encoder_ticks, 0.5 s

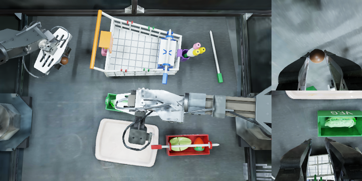R joints -7 20 -5 0 75 -88, 55 -27 116, 0 -3 -100, 13 99 -3, 23. L joints 46 1 34 1 54 -105, 218 250 63, 0 0 -100, 86 -51 0, 26. Camera 0 1 862, 14 -1 -99, 0 -100 1
1969,2280,1990,2046,2904,1047,23,2572,2062,2438,2056,2661,854,26

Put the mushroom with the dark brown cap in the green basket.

2028,2153,2141,2048,2871,1268,24,2572,2062,2438,2056,2661,854,21
